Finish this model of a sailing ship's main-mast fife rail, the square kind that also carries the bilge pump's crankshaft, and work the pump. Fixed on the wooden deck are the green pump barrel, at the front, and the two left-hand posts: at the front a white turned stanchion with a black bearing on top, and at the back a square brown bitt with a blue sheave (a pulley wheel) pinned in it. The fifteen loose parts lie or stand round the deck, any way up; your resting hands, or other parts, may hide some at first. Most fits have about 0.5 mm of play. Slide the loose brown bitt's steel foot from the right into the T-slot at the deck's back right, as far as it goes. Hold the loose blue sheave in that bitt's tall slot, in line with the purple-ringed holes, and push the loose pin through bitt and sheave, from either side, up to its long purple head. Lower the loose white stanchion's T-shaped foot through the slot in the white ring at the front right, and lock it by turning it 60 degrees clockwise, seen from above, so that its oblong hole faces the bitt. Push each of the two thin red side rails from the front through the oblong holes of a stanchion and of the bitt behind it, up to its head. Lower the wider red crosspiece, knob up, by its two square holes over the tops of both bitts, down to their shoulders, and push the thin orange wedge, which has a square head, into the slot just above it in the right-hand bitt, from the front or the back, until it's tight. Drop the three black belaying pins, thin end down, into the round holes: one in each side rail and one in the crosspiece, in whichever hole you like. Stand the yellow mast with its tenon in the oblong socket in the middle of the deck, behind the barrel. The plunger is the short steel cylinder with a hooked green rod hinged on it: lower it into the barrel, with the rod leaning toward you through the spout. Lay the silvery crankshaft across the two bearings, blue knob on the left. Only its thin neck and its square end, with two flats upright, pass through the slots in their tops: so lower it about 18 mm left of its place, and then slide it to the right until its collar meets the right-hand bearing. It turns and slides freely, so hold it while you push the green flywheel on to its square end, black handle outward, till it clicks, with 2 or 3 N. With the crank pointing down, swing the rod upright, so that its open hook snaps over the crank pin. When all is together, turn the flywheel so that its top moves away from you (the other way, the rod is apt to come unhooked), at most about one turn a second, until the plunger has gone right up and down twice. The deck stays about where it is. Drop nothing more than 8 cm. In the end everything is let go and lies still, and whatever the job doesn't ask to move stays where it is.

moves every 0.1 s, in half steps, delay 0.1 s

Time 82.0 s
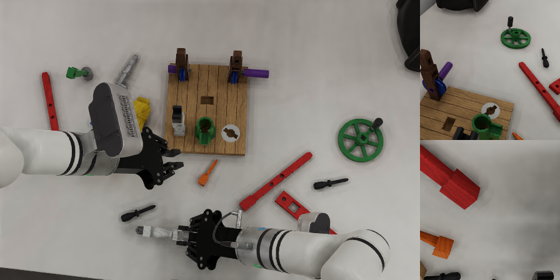C574 R484744275434573518492517402018e579677225 L483729303563576515523500403015e391643263

R510476503535454468490
R513478509533452470490
R518478516533452472490
R518478520533450474490
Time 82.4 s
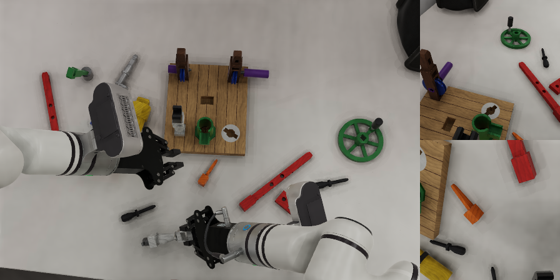C574 R487739275446582518529538412018e579673237 L483729303563576515523500403015e391643263

R519478528532448476490
R520478532532448478490
R524478538532448480490e503460546
R524480540530448481490e504462538
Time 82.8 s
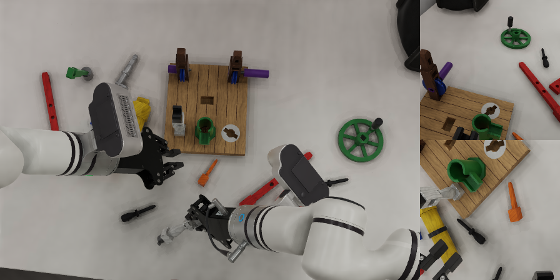C574 R490734281452586518565549442018e580665250 L483729303563576515523500403015e391643263

R523482544530450483490
R523480546530448483490
R525480548530448483490
R524480550530450485490
